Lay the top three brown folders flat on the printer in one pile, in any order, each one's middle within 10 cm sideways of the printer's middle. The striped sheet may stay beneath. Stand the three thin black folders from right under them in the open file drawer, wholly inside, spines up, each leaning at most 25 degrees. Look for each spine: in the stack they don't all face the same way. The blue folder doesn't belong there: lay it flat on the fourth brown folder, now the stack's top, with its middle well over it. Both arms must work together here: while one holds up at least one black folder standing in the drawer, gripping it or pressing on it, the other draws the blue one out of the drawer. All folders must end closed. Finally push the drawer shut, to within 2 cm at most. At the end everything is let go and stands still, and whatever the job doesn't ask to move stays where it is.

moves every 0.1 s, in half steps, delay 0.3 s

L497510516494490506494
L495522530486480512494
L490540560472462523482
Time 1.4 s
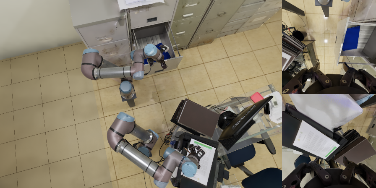C577 R603787208546588514475498597088 L553787388545588515471499596087

L487556582463446531482
L483568602453434538475
L480578613449424543475
L478582619444420546474
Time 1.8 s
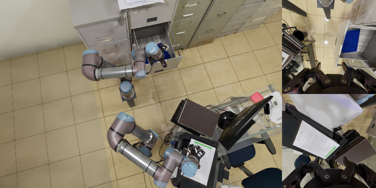C577 R603787208546588514475498597088 L553789391540591513464502593081

L479584623444418546475
L479586623442416547474
L479590623442416547476
L479602615442416547477
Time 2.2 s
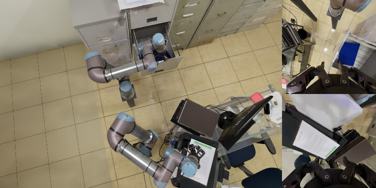C577 R603787208546588514475498597088 L551798404521598503437511577057

L482614607442416547478
L484638591442416547482
L486656579442416547482
L489678564443416549485
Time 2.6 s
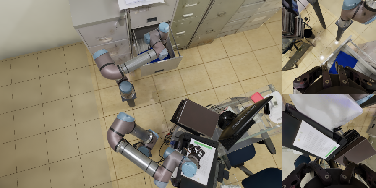C577 R603787208546588514475498597088 L548809418504599483413512548032

L492694554443416549486
L493706544444420547488
L495710538447422544488
L499708529455436536492
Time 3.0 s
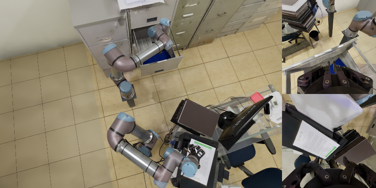C577 R603787208546588514475498597088 L547827428495591459401500513014

L504704520463448531492
L508698509475464521500
L512692502483478514500
L512668495491488508500
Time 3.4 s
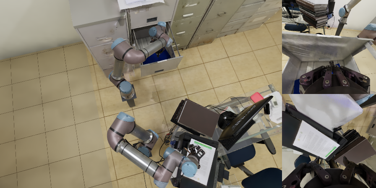C577 R603787208546588514475498597088 L547852433496579439403482483002

L513648493495494503500
L508604494
L506568495
L503538497
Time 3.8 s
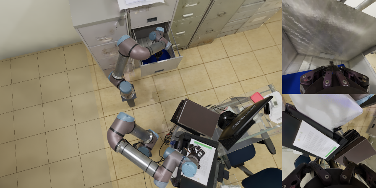C577 R603787208546588514475498597088 L548874434498573432407473474000

L501520496
L501508498
hold
L500496500
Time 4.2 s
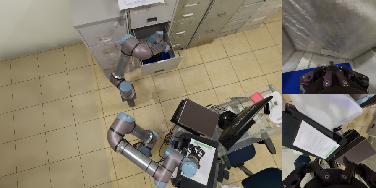C577 R603787208546588514475498597088 L549884434498573432408473473000

L500494500
L500494500
L500494500
L499494502
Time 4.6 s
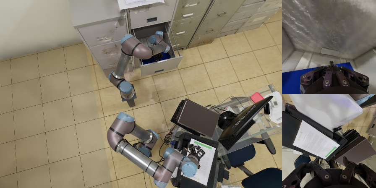C577 R603787208546588514475498597088 L549886433498573431408473473000

L501494503
L501496503
hold
hold
hold
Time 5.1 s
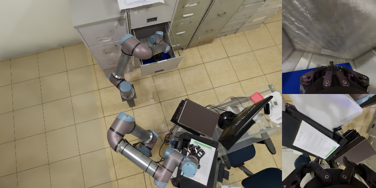C577 R603787208546588514475498597088 L549885433498573431408472473000

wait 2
L498516487
L494530471
L491546453
L489558440498500499500
L488560438
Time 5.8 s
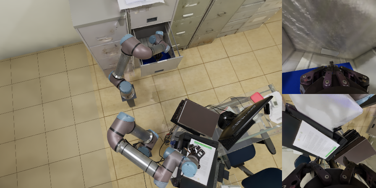C577 R603787208546588514475498597088 L549885433498573432407473473000

L488562436496502499500
L488548459
L485536481500502500500
L482524503502502501500
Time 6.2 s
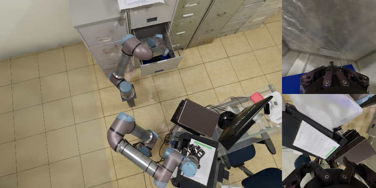C577 R603787208546588514475498597088 L548891427499573432407473473000

L479516521506502502500
L475510534510502503500
L474508542513504504500
L472508550517504505500
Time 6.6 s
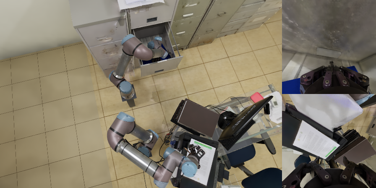C577 R603787208546588514475498597088 L547896424498573432407474474000

L471506552519504506500
L473504554521504506500
L473502552521504506500
L479502542515504505500
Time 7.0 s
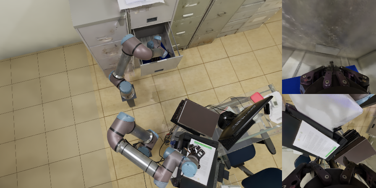C577 R603787208546588514475498597088 L544897429497576435407474474000

L485502529511504504500
L491500516506502502500
L495500509
L496500505
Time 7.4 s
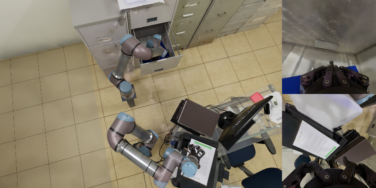C577 R603787208546588514475498597088 L541897434494581442407474474000

L499500504
hold
hold
hold
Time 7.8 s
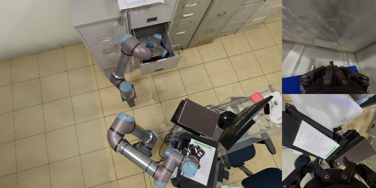C577 R603787208546588514475498597088 L540897436493582443407474474000

hold
L490502518508502502500
L484504537517504505500
L476504557527506506500
L471504573533508508500
L465504586537510509500
L460504595541512510500
L459502598539512510500
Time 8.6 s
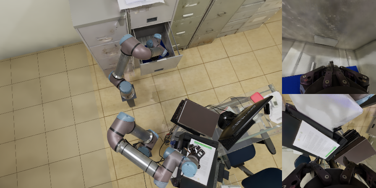C577 R603787208546588514475498597088 L539897440491585448407474474000

L459502600537512507500
L462500595534512506500
L466500590530512505500
L477490560522508505500
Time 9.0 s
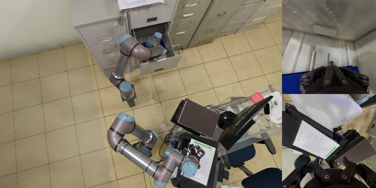C577 R603787208546588514475498597088 L535898451485592463407474474000

L488480532514506502500
L495450515508504502500
L498424506
L504386499
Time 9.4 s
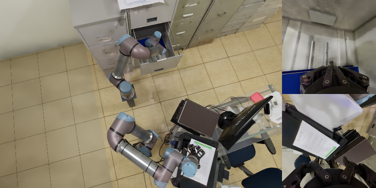C577 R603787208546588514475498597088 L530898461481595475406475475000

L512356495
L519328491
L525310487
L528306485
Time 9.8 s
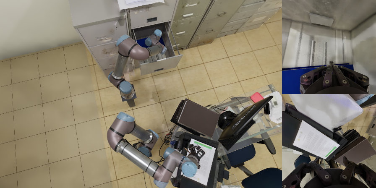C577 R603787208546588514475498597088 L530890462481596478406475476000

L528308484
L524334484
L521360486
L514404488
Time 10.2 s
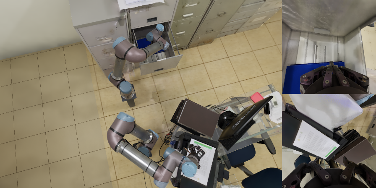C577 R603787208546588514475498597088 L533868462480596478406475476000

L511440491
L506468494
L504484495
L503492497
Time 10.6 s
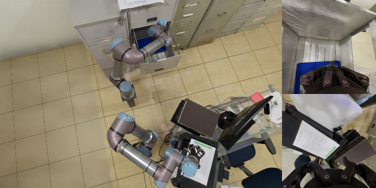C577 R603787208546588514475498597088 L535851460480596478406475476000

L503496497
L503498497
hold
hold
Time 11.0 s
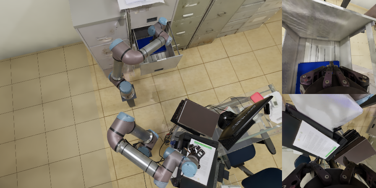C577 R603787208546588514475498597088 L535848460480596478406475476000

hold
hold
hold
R516500517497494503494 L499476497
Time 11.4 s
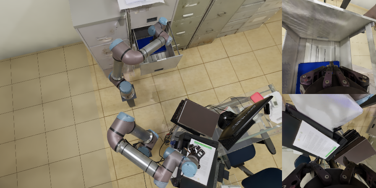C577 R603787208546588514475498597088 L536848460480596478406475476000

R531500535494486505494 L500452492
R563500568486474510482 L503400484
R588502596481462515482 L507356477500502500500
R616502628475450520472 L509316463501504498500
R637504653470442522472 L513292452501508496500
R651504670468436524468 L522294415506516487500
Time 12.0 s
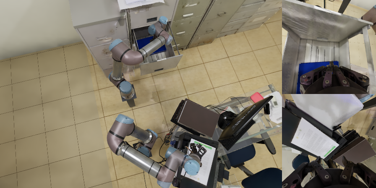C577 R606787211543589514470499595082 L536843459480596478406475476000

R660506681467432525469 L530302382509526478500
R662506686465430527466 L542342337515538465500
R662508686464430529469 L550376304520548454500
R662514682466430527468 L556412277525556447500
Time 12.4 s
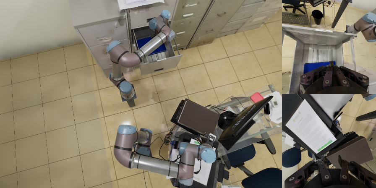C577 R621787227532594512449506586055 L538819453482596479405477479000

R660520675466432527470 L561436261526560441500
R651546643472442523477 L563450254529562440500
R643572613475452520479 L563456247530564438500
R624602567483466514492 L563460247530564438500
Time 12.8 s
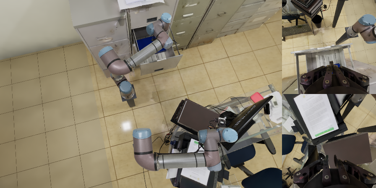C577 R641787249518598505426510566023 L544802431496599489400495496000

R610626532489478509493 L564460245528566437500
R586624506494488505500 L564460245528566437500
R571614493497494503500 L564460245528566437500
R547582489 L564464244524560436514
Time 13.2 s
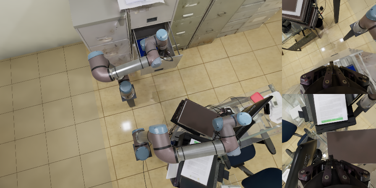C577 R659795263509600498413509548001 L552796401520598500405519523000

R528554490 L562466243519556437500
R514530494 L559480240507542437515
R508516496 L555494239494528438514
R505510497 L551516239473508439521
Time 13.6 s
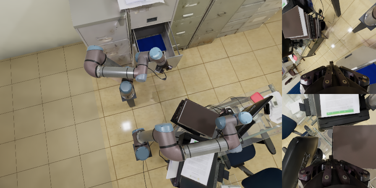C577 R668808264508600496411508545001 L561791370545589503422538551000

R503506499 L545534240455492442520
R503504499 L538552246437478445540
L532564254425468450540
L525584275420464448540
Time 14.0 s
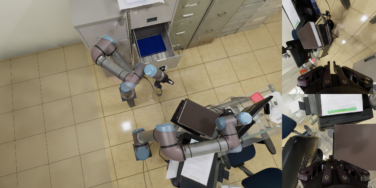C577 R669810263507600496411508544001 L568790339566575495442556560015

L519600295418466446538
L513612343432476443527
L503604401449484449520
L499598437465490451507
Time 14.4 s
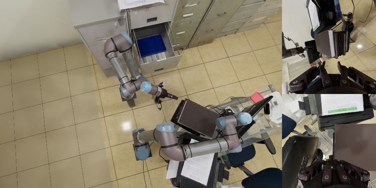C577 R669811263507600496411508544001 L574797309583555486452581534052

L495594469474494454500
L495576490484496464500
L494574498488496465500
L496564507490498470500
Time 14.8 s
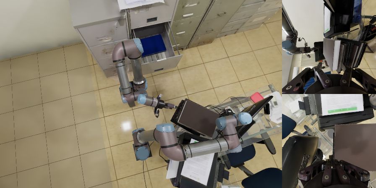C577 R669811263507600496411508544001 L575809292593532482469595510076

L496564507493498469500
L497556510496498474500
L497544510498498480500
L497532510498498487500
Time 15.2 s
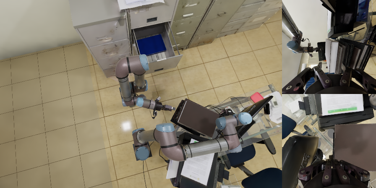C577 R669811263507600496411508544001 L575817290597517482483598503075

L498520506498500493500
L499510504
L499506502
hold
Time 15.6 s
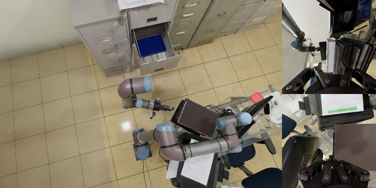C577 R669811263507600496411508544001 L574823291598508482492600502075

hold
hold
hold
hold
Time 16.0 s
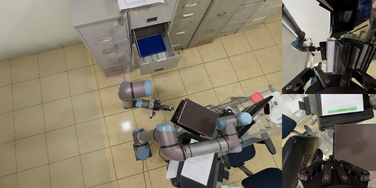C577 R669811263507600496411508544001 L574823292598507482493600501075

hold
R501524498
R503550497
R506574495
R507590492501498498500
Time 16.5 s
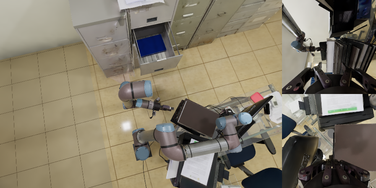C577 R669811263507600496411508544001 L574824291598507482493600501075

R506574494
R504554495
R501530496
R501516498
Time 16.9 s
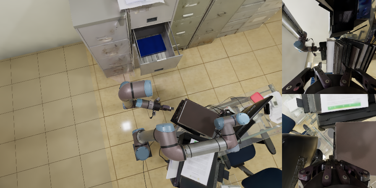C577 R670818263507600496411508544001 L574824291598507482493600501075

R491508503
R481504509
R468502515
R458502521
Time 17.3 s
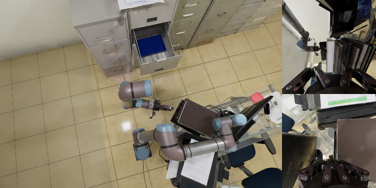C577 R670823262508600497411509544001 L574824292598507482493600501075

R453500523
R446502527
R443502529
R441502528
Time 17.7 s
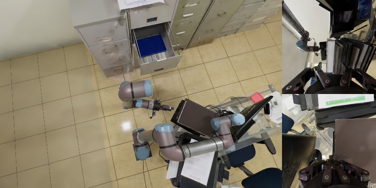C577 R667823263508600497411509544001 L574823292598507482493600501075

R438500531
R434500532
R433500534
R433502534
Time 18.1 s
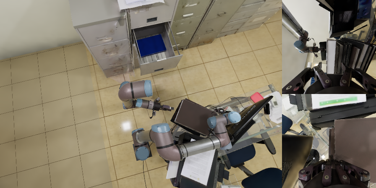C577 R661823266508600497411509544001 L574824292598507482493600501075

R456490522
R478476510
R490452505
R495428503
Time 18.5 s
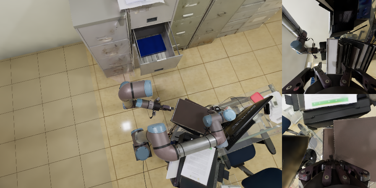C577 R653823270508600497411509544001 L574824292598507482493600501075

R495418503
R495418503
R495438503
R497458503
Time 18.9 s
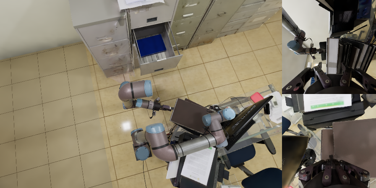C577 R651819271508600497410509544001 L574824292598507482493600501075

R497476501
R499486502
R499492502
R499496502
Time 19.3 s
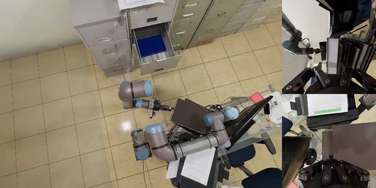C577 R651811271508600497410509544001 L574824292598507482493600501075

hold
hold
hold
hold
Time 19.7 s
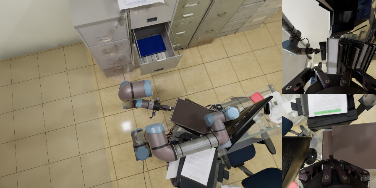C577 R651809271508600497410509544001 L574824292598507482493600501075

hold
R496478499 L516506496500500494500
R490456497501500496500 L530512492498500485500
R482408490501502490500 L548512488498500485500
R473366485502502486500 L561512485498500487500
R464330460504512480500 L567508487499498491500
R455308436505522476500 L569506488
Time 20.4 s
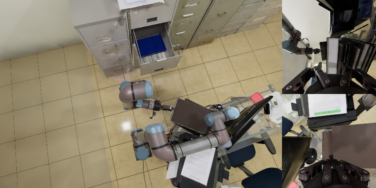C577 R650807271508600497411509544001 L576824291598505482495600501075

R451312389506540475500 L553502491501500498460
R446322349506556473500 L536502492501500498460
R443344313506570473500 L525480495504500508460
R439360289506580473500 L517460493507500517490
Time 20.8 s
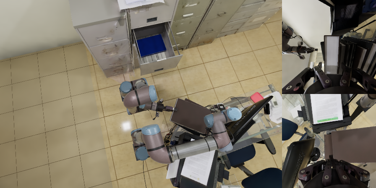C577 R647789268515599498413515548001 L583825290598501482499600500075

R435380271508582475500 L519432491512500529460
R448414321506564481500 L516430495512500529460
R446424316505564483500 L519416493514500536460
R460450371504544489500 L515428498511500531460
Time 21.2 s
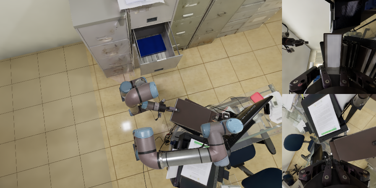C577 R640769247526597495431522569001 L587823289598503482497600502047

R452452349504548489500 L523416494514500536490
R464466386502534492500 L518430495511500531490
R452462356505540491500 L528412492514500538490
R440464329505544491500 L540396487517500545490
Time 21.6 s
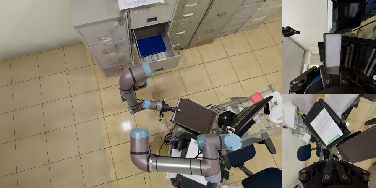C577 R634759225531595490453524585001 L589815287597518483483598508047

R425464295507548490500 L551382482521500555490
R413472272507548492500 L560370481522500557490
R402480261507546492500 L565364480523498561490
R398488255506542494500 L557360484522498557490
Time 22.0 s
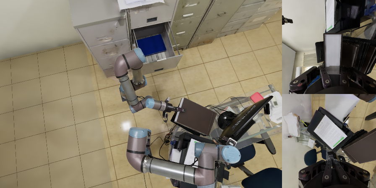C577 R629754208532594486469524592001 L593805286593533485469594514047

R394494254506538494500 L548356488520498552490
R392498253506536495500 L526368498515498538490
R390500253508536496500 L505378504509500526490
R395502265508534496500 L496412505505500516490
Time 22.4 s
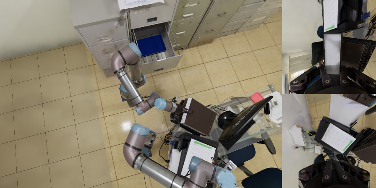C577 R618751179533593482489522597001 L601790282582556489447582523047

R401502279508532496500 L494440505501500509490
R417502315505526497500 L497460503
R432500347503522497500 L499474502
R452500397503514499500 L500482500
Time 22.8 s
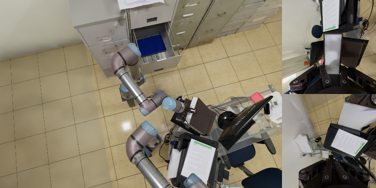C577 R606751150531593480504520598001 L602777282573568493436572527048

R469500436501510498500 L502484501
R483500466 L502488501
R491500482 L502490501
R497500491 L500494500
